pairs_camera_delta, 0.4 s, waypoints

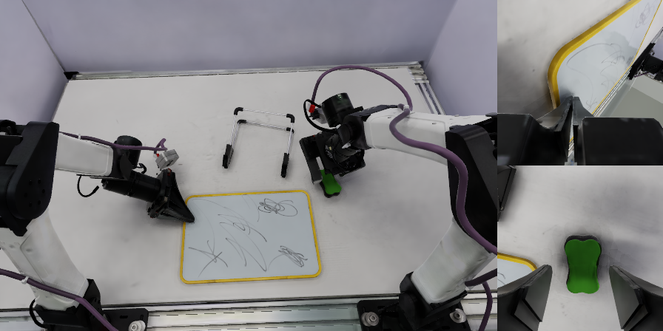R 191 21 815, -10 23 97, 95 -27 16, 62. L -140 116 784, 80 34 49, 60 -51 -62, 0. Camera 719, -2 -58 -82

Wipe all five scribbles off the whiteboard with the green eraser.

R: position x=+6 y=+17 z=+10 rotation rx=-2.2 ry=+0.5 rz=-0.9 | L: position x=+3 y=+2 z=+8 rotation rx=+1.5 ry=+0.3 rz=-0.3
